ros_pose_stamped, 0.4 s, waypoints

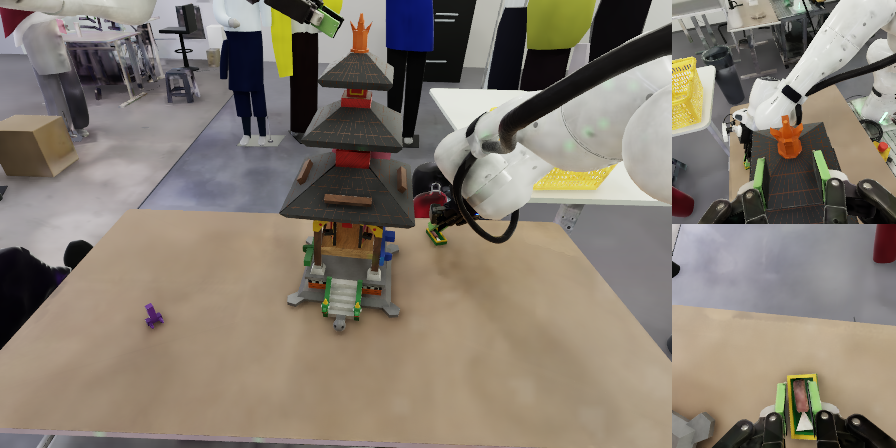R 682 -233 34, 44 33 -84, 25 -94 -24, 22. L 532 38 504, -9 -88 -47, -99 11 0, 46. Camera -101 18 577, 82 1 -57, 3 -100 2
right_pose: {position: {x: 0.6816, y: -0.2327, z: 0.0345}, orientation: {x: -0.954, y: -0.092, z: -0.246, w: 0.148}}
right_gripper: {position: 0.0222}
left_pose: {position: {x: 0.5316, y: 0.0379, z: 0.5039}, orientation: {x: 0.572, y: -0.637, z: 0.345, w: 0.384}}
left_gripper: {position: 0.0456}

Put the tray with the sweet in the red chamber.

right_pose: {position: {x: 0.6662, y: -0.2447, z: 0.0608}, orientation: {x: -0.956, y: -0.094, z: -0.238, w: 0.144}}
left_pose: {position: {x: 0.5318, y: 0.0380, z: 0.5041}, orientation: {x: 0.571, y: -0.637, z: 0.345, w: 0.384}}
